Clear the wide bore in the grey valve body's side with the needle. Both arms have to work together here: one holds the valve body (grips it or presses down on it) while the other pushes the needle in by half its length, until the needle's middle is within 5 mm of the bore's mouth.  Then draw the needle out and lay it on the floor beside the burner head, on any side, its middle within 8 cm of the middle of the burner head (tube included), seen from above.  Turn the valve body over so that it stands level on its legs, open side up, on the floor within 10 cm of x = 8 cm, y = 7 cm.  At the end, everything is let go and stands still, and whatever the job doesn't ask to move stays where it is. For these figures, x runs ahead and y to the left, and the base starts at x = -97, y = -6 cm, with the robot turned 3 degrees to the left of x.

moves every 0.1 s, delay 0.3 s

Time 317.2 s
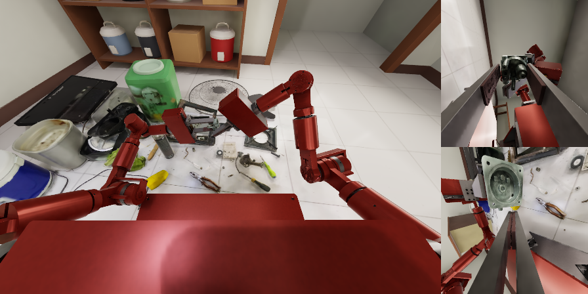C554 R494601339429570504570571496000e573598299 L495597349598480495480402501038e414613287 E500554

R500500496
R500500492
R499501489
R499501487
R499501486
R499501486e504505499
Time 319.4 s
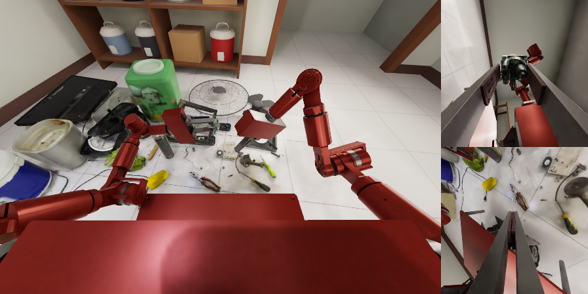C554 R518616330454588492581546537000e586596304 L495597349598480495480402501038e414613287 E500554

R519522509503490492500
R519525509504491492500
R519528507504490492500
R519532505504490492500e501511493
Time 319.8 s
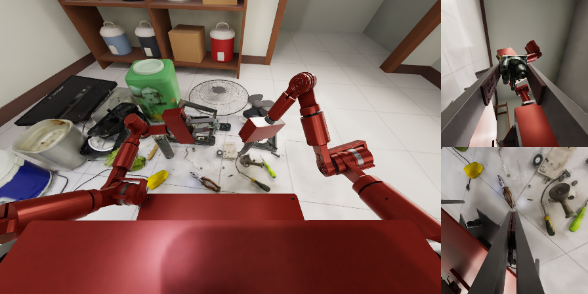C554 R526625334466593491578534552000e587596304 L495597349598480495480402501038e414613287 E500554

R519535505504490492500e500514491
R518537504504490492500
R518538504504490491500
R519538504504490491500
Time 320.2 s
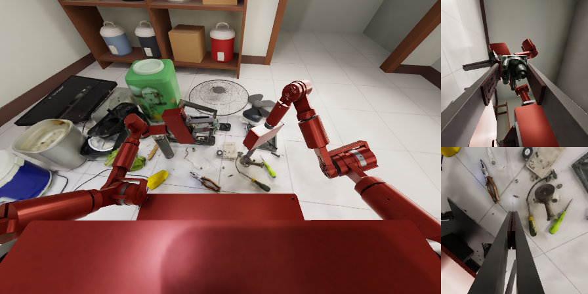C554 R534638337478597493572521566000e590599303 L495597349598480495480402501038e414613287 E500554

R519538504504489492500
R518536503503490492500e502515489
R517534503503491492500e500514488
R511525502503493495500
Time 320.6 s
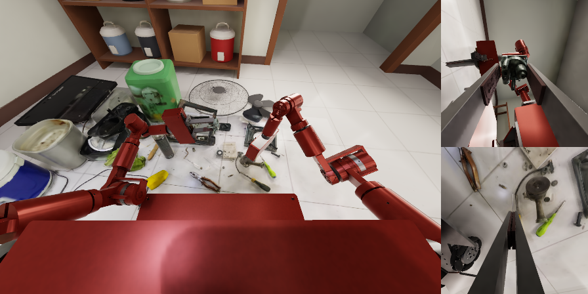C554 R541654339491600497562508578000e592604300 L495597349598480495480402501038e414613287 E500554

R508517501502496497500
R505508501
R501502500
hold
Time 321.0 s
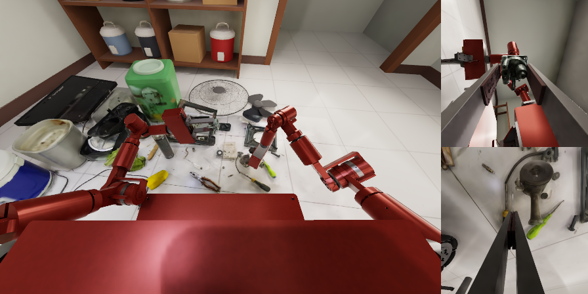C554 R547664340500600500555500584000e593607297 L495597349598480495480402501038e414613287 E500554

hold
R502515501
R503529501
R503542499
R502551500
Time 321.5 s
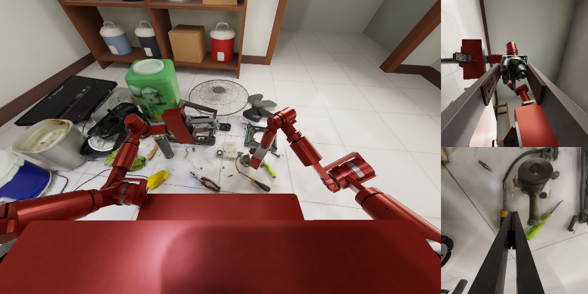C554 R547667340500600501554499584000e593609295 L495597349598480495480402501038e414613287 E500554

R502546499
R501537499
R500525499
R499515499
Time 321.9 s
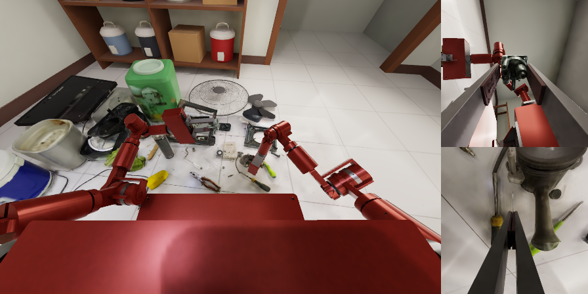C554 R549686340500600500555500584000e593613291 L495597349598480495480402501038e414613287 E500554

R499508500500500500514
R500504500500500500510
R500502500
hold
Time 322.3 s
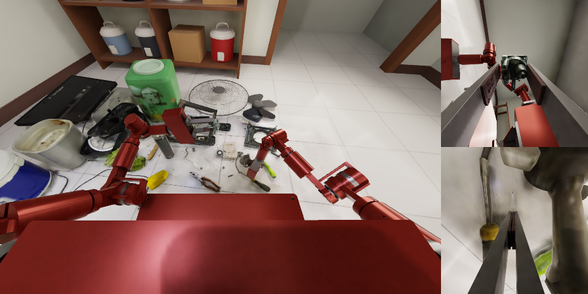C554 R549693341500600501555499584008e592614289 L495597349598480495480402501038e414613287 E500554

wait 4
R500491500
R500482500
R500465500 L501500500501500499490
R500450500 L501500500502500499490
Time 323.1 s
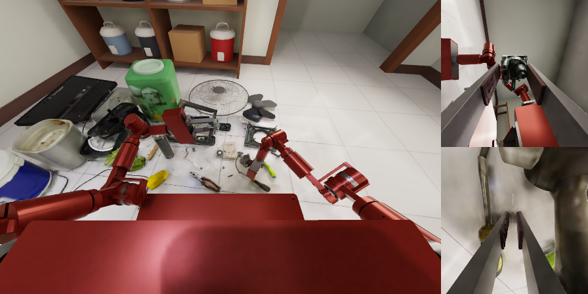C554 R549692340501600500554499584012e593614290 L495597349598480495480402501038e414613287 E500554

R500442501 L502497500508498501490e489501501
R500440501 L503494501514497502490e488501501
R499441502499501502500 L504492502519496502490
R499443502498502503500 L506490502523495502490
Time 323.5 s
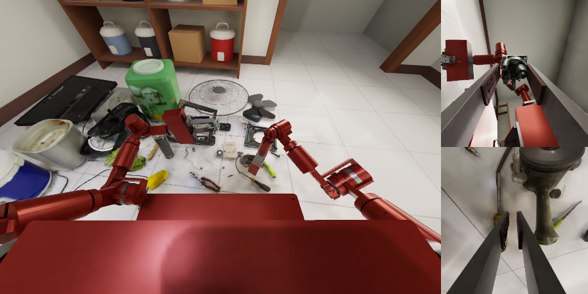C554 R548673340501600500554499584012e594610294 L496596349598480495480402495038e414613287 E500554

R496450506496506510507e495485512 L506489502524495502490
R492456509494509516507e497488509 L506489502523494503490e494501501
R491462511491512519512 L506489502523494503490e492502500
R490464513490513522510 L506490501524495502490
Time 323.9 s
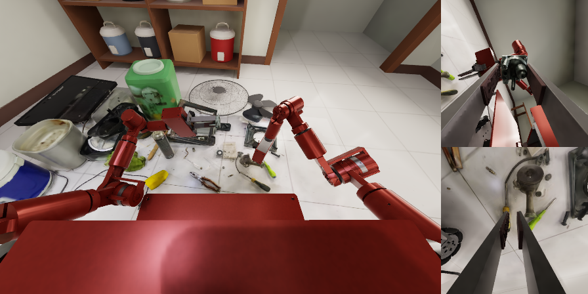C554 R547648341492600498558506582016e594602300 L497593350599486496486408463038e412613287 E500554

R491465513490514523513 L506490502523495503490
R490465513490514522510 L506490502523495503490
R490465512490514522513 L506490502524495502490
R490464512490514523509 L507489502523495502490e492500501
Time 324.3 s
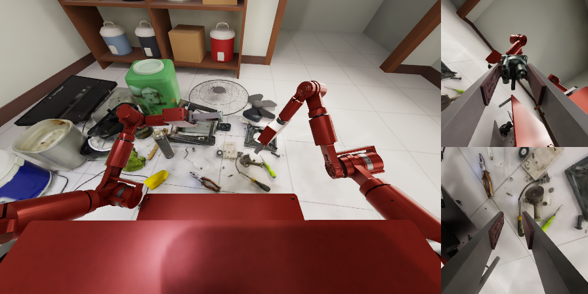C554 R543633346461591487565537567034e595598304 L499588351600491501494426433038e411614287 E500554

R490461508490514523510 L507489502523494503490e489500502
R489459504490514522507e495507495 L505490503524494503490
R487457500491513522508e491511492 L506490503524495503490
R486455497490513523506 L506490503523495503490
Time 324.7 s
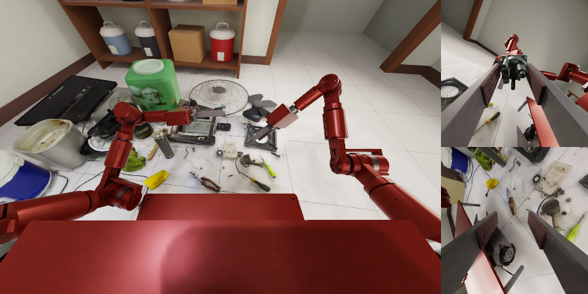C554 R538617350431571486559567545052e597597304 L503582351600494506502453412038e410614287 E500554

R487454497490513523508 L506490502522495502490
R487455497490513523506 L505491501520495502490e494500501
R486455496490513522507 L504494501513497502490e490499503
R486455496491514522505 L502498502508499501490
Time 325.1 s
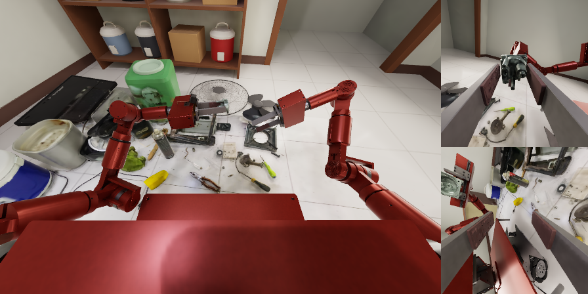C554 R533597350410542494540589523064e593602300 L504577353599495512511487402038e409614288 E500554

R482464498493511519505 L501500502504499500490
R479473499494508515500
R474486501496504508500 Le492498503
R471496503498502503500 Le490498504
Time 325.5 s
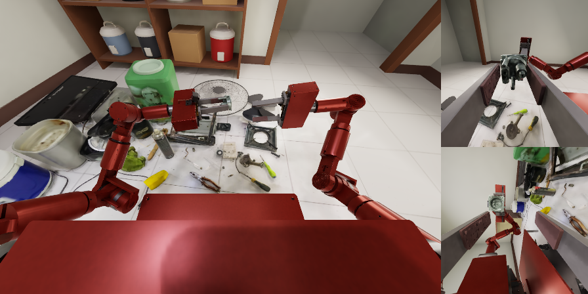C554 R527579349401513509513599505073e583608293 L506575353599495515515501401038e408614288 E500554

R477500502e497504496
R484501501e505505498
R493501501
R498501500
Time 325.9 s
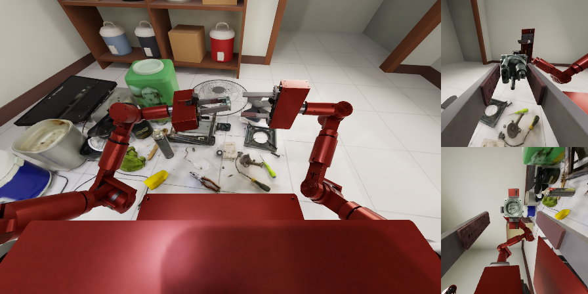C554 R515575350401506513506600501074e576610289 L506576353599495515515500401038e406613288 E500554

hold
hold
hold
hold
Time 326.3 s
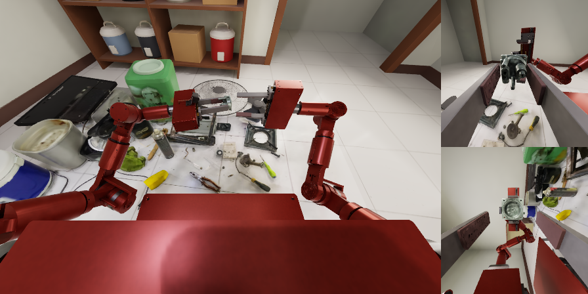C554 R514575350401506513506600501074e576611288 L506575353599494515515500401038e406613288 E500554

R496500501
R491501501
R485502502500500500494
R480502502500500500494e500502499
R480501501500499500494e503502500
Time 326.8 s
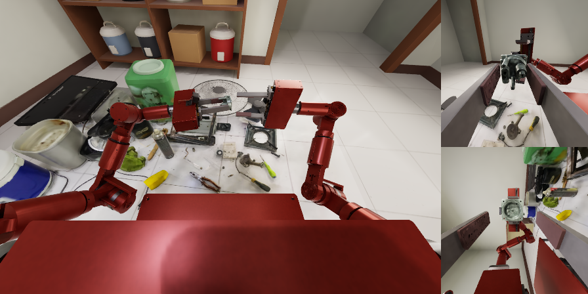C554 R512575350401505513505600500074e576611288 L506575353599494515515500401038e406613288 E500554

R484502502500500499495
R491501501500500500460
R497501500500500500460
R499501500500500500460e507502501
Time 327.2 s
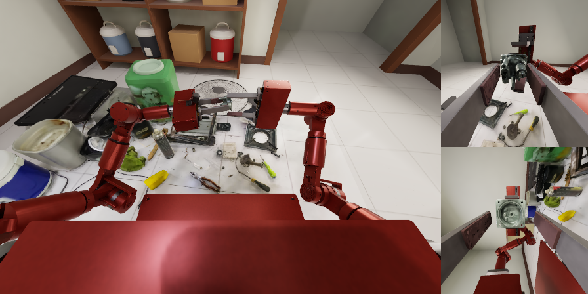C554 R505576351401506513506600500066e575611287 L506575353599494515515500401038e406613288 E500554

R500501500500500500460e507502501
R500501500500500500460
R500500500500500500460
hold
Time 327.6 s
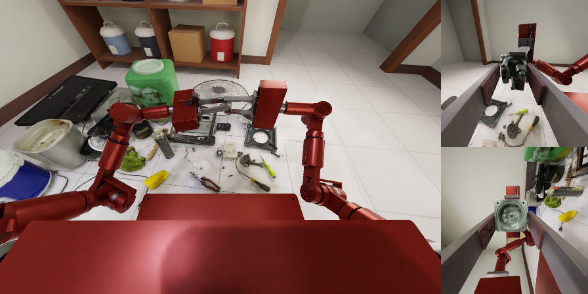C554 R503576351401506513506600500044e576611287 L506576353599495515515500401038e405613288 E500554

hold
hold
hold
hold
B500500506
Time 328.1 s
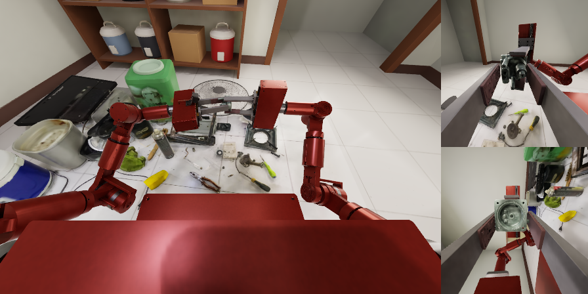C554 R503576351401506513506600500044e576611288 L506576353599495515515500401038e405613288 E500554

B500500511
B500500515
B500500518
B500500519
B500500520
B500500520
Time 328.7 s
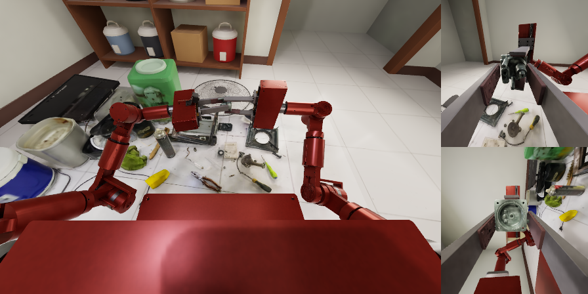C554 R503576351401506513506600500044e576611287 L506576353599495515515500401038e405613288 E500554

B500500520
B500500520
B500500520
B500500520
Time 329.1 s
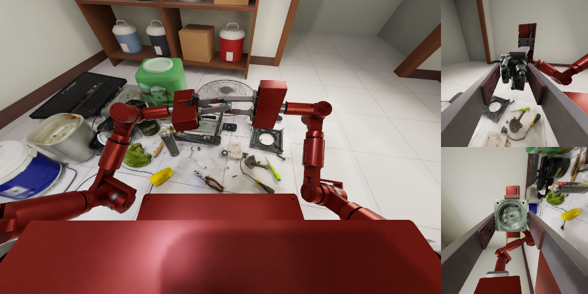C554 R503576351401506513506600500044e576611287 L506576353599495515515500401038e405613288 E500554

B500500520
B500500520
B500500520
B500500520
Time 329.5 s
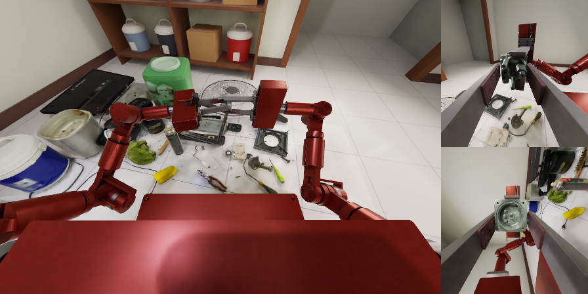C554 R503576351401506513506600500044e576611287 L506576353599495515515500401038e405613288 E500554

B500500520
B500500520
B500500520
B500500520
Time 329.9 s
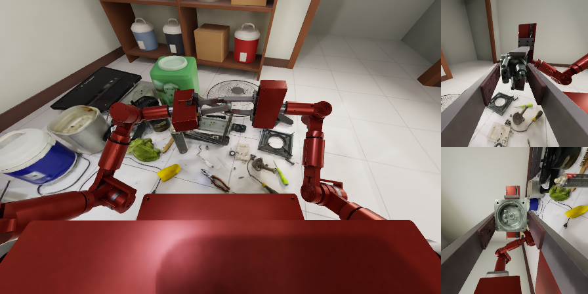C554 R503576351401506513506600500044e576611287 L506576353599495515515500401038e405613288 E500554

B500500520
B500500520
B500500520
B500500520
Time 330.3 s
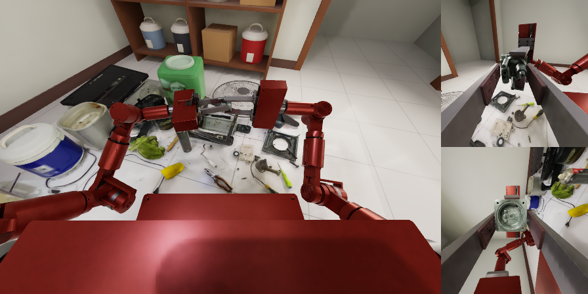C554 R503576351401506513506600500044e576611287 L506576353599495515515500401038e405613288 E500554

B500500520
B500500520
B500500519
B500500519
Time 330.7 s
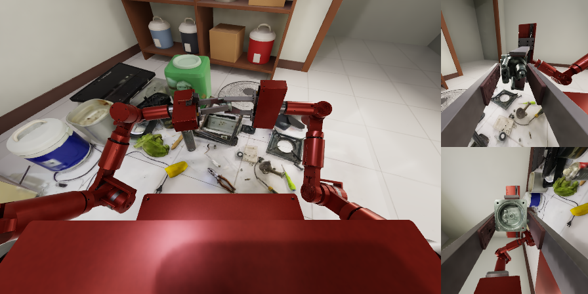C554 R503576351401506513506600500044e576611287 L506576353599495515515500401038e406613288 E500554

B500500514
B500500509
hold
hold
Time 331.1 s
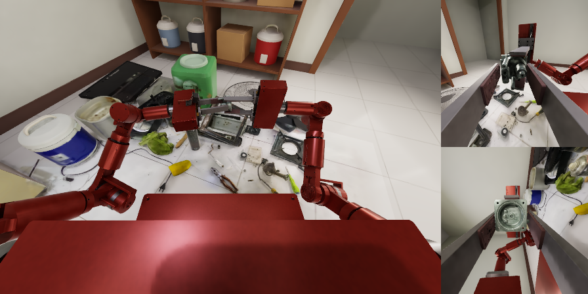C554 R503576351401506513506600500044e576611287 L506576353599495515515500401038e406613289 E500554

hold
hold
hold
L500500500500500500527
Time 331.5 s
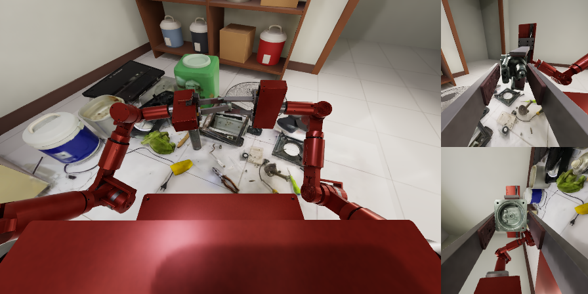C554 R503576351401506513506600500044e576611287 L506576353599495515515500401038e405613288 E500554

L500500500500500500527
L500500500500500500520
hold
hold
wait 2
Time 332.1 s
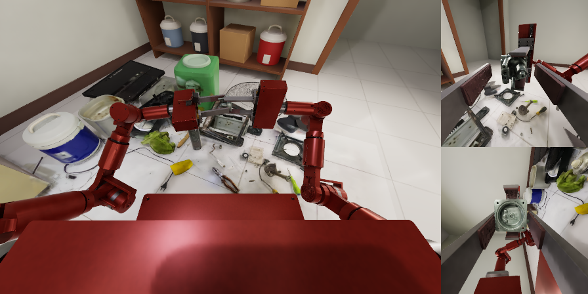C554 R503576351401506513506600500044e576611287 L506576353599495515515501401064e405613288 E500554

L499501500
hold
R502501500 L490501498
R505500501 L481502497
R511504502501499498490e518502505 L468503496
R516507504502499497490e523501507 L459503495
R517522507506497491490 L457504495
R515536508510495486490 L457504494
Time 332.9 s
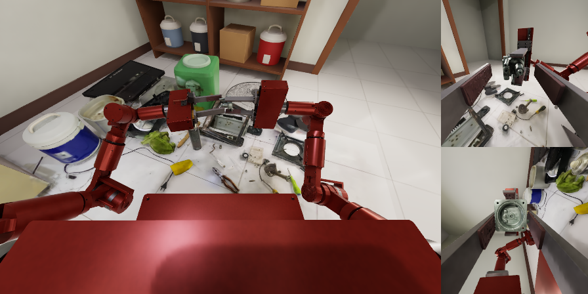C554 R506577351401507512507600501044e579611288 L498575351599494515515501401064e400614286 E500554

R513546509512493481490 L468503495
R510552509513492479490 L478502497
R510554510514492478490 L489501499
R510554510514492478490 L497501500
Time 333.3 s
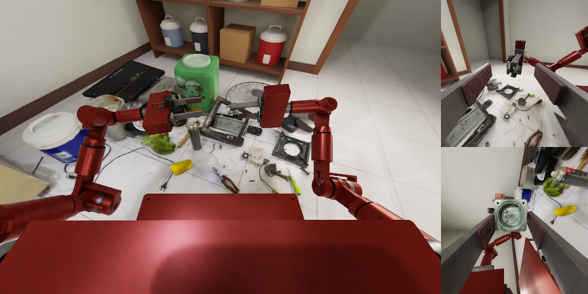C554 R512590354403524507525596515044e588609293 L481577350599495515515501401064e391615283 E500554

R511554511514492478490
R511554511513492478490
R509553510514493478490
R507552508514493478490
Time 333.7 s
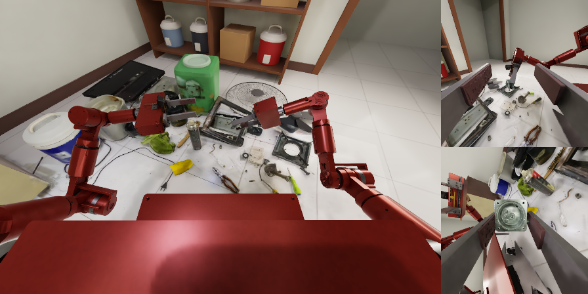C554 R516614358416553504550577539044e593605298 L479577349599495515515501401064e388615282 E500554

R502551505514492478490
R499550504514491478490
R497549503514492478490
R496548503514492478490
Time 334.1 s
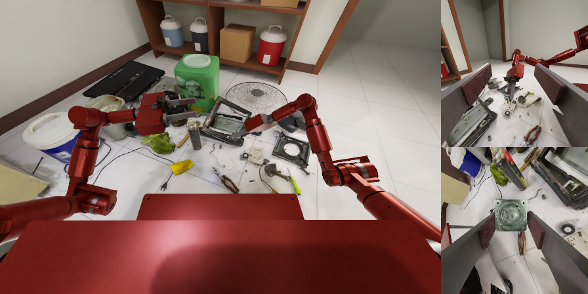C554 R519637362437577509566547559044e592604299 L479576349599495515515501401064e388615282 E500554

R495548502513492480490
R496548502512493482490e480511488
R498548501507495488490e483512486
R498547499504497494490
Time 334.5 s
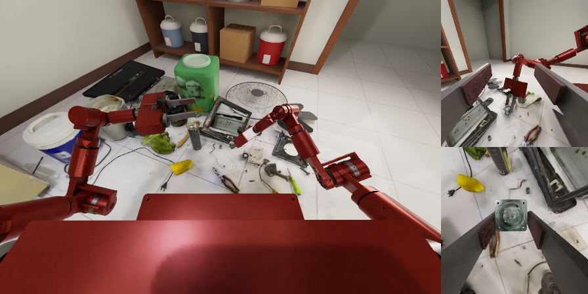C554 R518657364462590521567511573044e587607296 L479576349599495515515501401064e388615282 E500554

R499545500502499498490
R500543499
R500530499
R499519500
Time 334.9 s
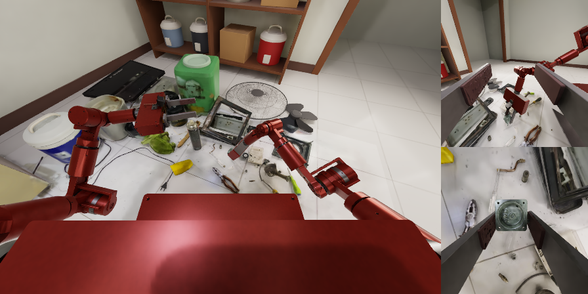C554 R518677364471592526564498577044e582610292 L479576349599495515515501401064e388615282 E500554

R499509500
R500503500
hold
hold
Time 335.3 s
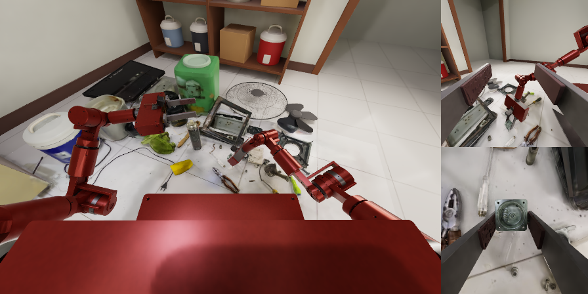C554 R518687363471592526564498577044e580612290 L479576349599495515515501401064e388615282 E500554

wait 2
R500503500
R500505500
R500507500
R499507500
R500505499
